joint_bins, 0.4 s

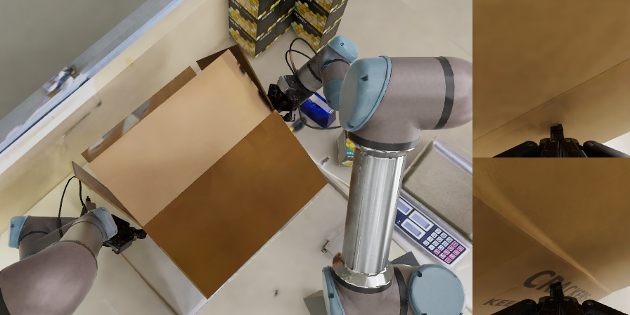R joints 65 -45 106 -131 -52 -298, 585 -263 315, 5 67 -74, 99 -12 -4, 0. L joints 94 -40 107 -120 -141 -83, 458 200 313, -38 -77 -51, -84 6 53, 0. Camera 167 73 1574, 27 -15 -95, -49 -87 0

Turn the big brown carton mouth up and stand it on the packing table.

124 125 121 142 124 121 1 121 123 136 114 123 115 0
